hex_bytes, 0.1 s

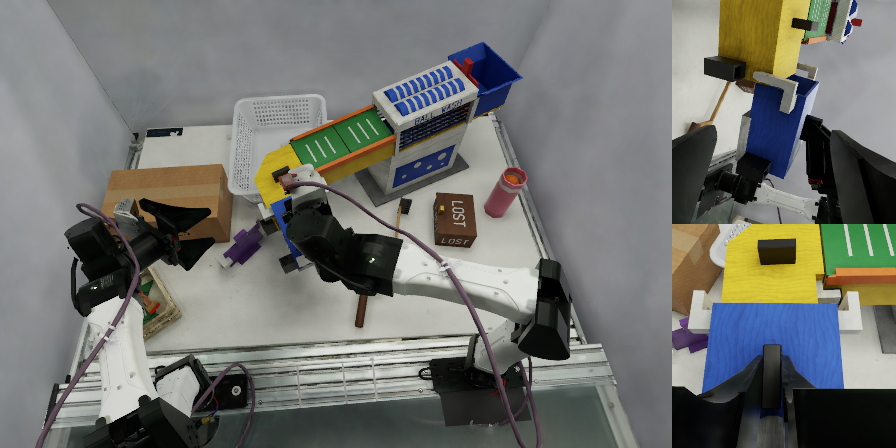R -70 646 409, -38 29 88, 91 -7 41, 12. L -267 673 391, 56 26 79, 15 -96 22, 82. Camera 932, -1 86 51, 100 1 0

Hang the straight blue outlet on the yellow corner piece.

8008008008037F2801FFF80080080080080080000E
